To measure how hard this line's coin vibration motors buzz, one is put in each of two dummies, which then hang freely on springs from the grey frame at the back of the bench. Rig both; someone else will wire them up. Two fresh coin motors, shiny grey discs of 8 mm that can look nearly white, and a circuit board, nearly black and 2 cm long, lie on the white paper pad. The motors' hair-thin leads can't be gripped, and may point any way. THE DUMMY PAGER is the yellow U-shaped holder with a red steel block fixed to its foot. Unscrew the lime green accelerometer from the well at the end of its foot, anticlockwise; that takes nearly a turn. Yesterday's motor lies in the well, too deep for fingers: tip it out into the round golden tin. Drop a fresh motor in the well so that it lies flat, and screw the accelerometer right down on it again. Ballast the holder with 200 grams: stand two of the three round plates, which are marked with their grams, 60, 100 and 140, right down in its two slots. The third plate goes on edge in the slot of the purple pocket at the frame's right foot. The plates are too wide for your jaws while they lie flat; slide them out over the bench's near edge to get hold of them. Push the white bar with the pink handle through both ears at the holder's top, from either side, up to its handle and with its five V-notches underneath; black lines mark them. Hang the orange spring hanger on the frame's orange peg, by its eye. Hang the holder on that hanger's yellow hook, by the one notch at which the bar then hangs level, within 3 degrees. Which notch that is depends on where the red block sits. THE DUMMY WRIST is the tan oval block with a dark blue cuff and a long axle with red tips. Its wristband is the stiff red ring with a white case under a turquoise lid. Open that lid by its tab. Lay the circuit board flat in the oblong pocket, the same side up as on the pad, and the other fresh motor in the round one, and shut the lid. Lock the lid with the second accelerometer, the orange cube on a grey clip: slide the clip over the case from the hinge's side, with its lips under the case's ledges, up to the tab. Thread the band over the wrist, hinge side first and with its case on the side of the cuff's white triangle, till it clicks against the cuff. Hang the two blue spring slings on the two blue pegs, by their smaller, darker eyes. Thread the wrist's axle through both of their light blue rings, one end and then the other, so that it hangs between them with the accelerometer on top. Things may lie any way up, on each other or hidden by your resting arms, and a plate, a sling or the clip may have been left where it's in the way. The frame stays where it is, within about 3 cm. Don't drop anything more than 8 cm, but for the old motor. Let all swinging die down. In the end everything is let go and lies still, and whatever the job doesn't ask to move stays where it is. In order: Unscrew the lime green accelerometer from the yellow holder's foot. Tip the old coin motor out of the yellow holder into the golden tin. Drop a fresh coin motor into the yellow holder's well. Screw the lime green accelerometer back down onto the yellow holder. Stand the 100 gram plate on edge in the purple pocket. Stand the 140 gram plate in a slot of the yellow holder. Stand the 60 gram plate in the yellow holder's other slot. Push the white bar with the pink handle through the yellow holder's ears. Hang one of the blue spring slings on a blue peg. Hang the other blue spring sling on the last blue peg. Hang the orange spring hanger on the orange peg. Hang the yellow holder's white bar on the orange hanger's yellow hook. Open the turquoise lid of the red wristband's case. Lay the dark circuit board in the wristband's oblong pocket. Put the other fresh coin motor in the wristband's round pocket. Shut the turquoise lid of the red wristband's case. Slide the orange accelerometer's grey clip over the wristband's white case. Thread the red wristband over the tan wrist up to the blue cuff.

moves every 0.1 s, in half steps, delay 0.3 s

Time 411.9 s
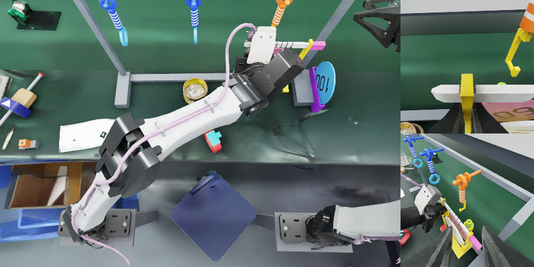C572 R575584338428538558561497579031 L533629350500541591600503499007

L504494498
L501496499
L503496497
L501496499
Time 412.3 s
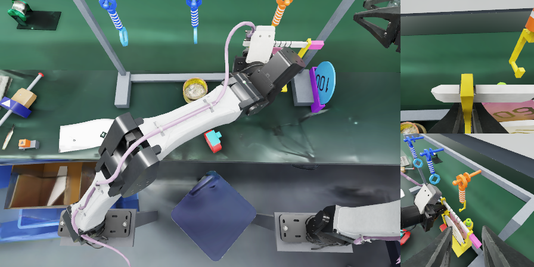C572 R575584338428538558561497579031 L532629350499541591600503500007

L501496499
L501496499
L501496499
L502496504
L501496511503500497493
L501496520
L500496527503500494493
L499496534503500494493
L500502535
L504512534
L511522529
L515530525497506503493
L517532523494508503493
